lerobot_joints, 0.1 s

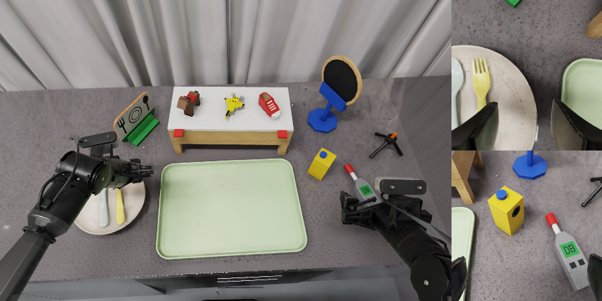R joints -12 38 -41 15 46 -16, 227 -302 168, 79 -1 -61, -2 -100 -1, 96. L joints -15 76 -65 9 58 -27, 315 233 117, 45 2 -90, 12 -99 3, 42. Camera 4 -2 722, 53 0 -85, -2 -100 -1
{"right_j1.pos": -11.7, "right_j2.pos": 38.0, "right_j3.pos": -41.0, "right_j4.pos": 14.9, "right_j5.pos": 46.0, "right_j6.pos": -16.5, "right_grip.pos": 96, "left_j1.pos": -14.7, "left_j2.pos": 76.0, "left_j3.pos": -64.9, "left_j4.pos": 8.8, "left_j5.pos": 57.7, "left_j6.pos": -26.8, "left_grip.pos": 42}

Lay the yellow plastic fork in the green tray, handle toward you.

{"right_j1.pos": -11.7, "right_j2.pos": 38.0, "right_j3.pos": -41.0, "right_j4.pos": 14.9, "right_j5.pos": 46.0, "right_j6.pos": -16.5, "right_grip.pos": 97, "left_j1.pos": -11.8, "left_j2.pos": 76.4, "left_j3.pos": -60.3, "left_j4.pos": 8.1, "left_j5.pos": 57.0, "left_j6.pos": -25.6, "left_grip.pos": 43}
